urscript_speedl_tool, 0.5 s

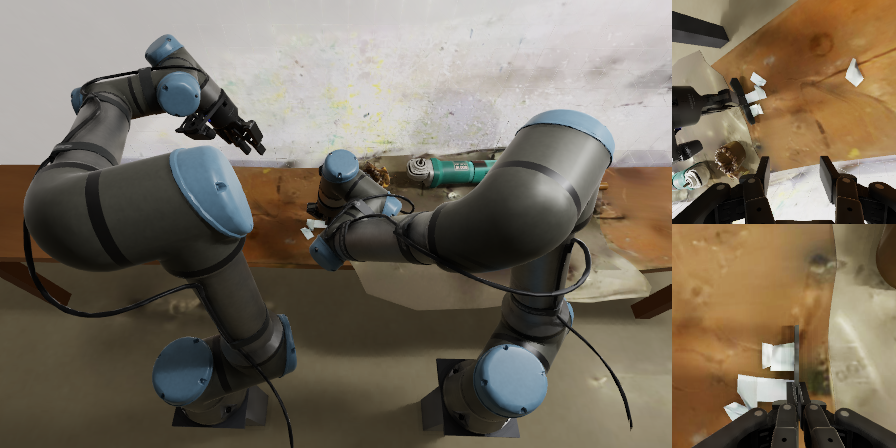R -35 931 587, -10 98 18, 99 12 -7, 5. L -225 749 691, 42 90 -7, -82 41 40, 51. Camera 953, -1 85 53, 100 1 0

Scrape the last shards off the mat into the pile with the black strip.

speedl(in_tool([0.000, 0.003, -0.001, 0.00, 0.00, 0.00]), a=5) # right
rq_move(240) # right
speedl(in_tool([0.000, 0.000, 0.000, 0.00, 0.00, 0.00]), a=5) # left
rq_move(108) # left
